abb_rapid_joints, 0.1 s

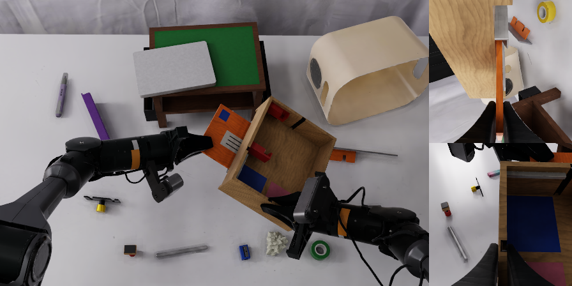R joints -2 88 -33 -87 -55 51, 274 -88 162, 32 85 -41, 92 -39 -8, 6. L joints -13 108 -61 83 -57 50, 388 34 175, 30 -90 -32, 7 36 -93, 5. Camera -9 8 972, 45 1 -89, 2 -100 0
T_ROB_R: MoveAbsJ [-1.8,88.1,-32.6,-86.7,-55.3,50.6], vmax, fine, tool0;
T_ROB_R: g_MoveTo 6.0;
T_ROB_L: MoveAbsJ [-13.3,108.5,-61.1,83.2,-57.0,50.0], vmax, fine, tool0;
T_ROB_L: g_MoveTo 5.0;

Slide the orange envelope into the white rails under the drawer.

T_ROB_R: g_MoveTo 0.0;
T_ROB_L: MoveAbsJ [-14.6,108.2,-59.7,80.8,-55.4,52.0], vmax, fine, tool0;
T_ROB_L: g_MoveTo 0.0;
